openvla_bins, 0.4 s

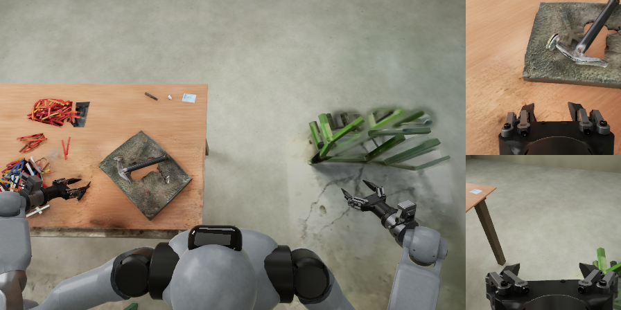R 439 110 973, -28 -47 83, 94 -32 14, 90. L -639 123 1138, 34 -14 93, 81 54 -22, 53. Camera 1190, -2 -37 -93

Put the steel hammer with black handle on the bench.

128 128 128 128 128 128 255 198 93 138 129 152 187 154
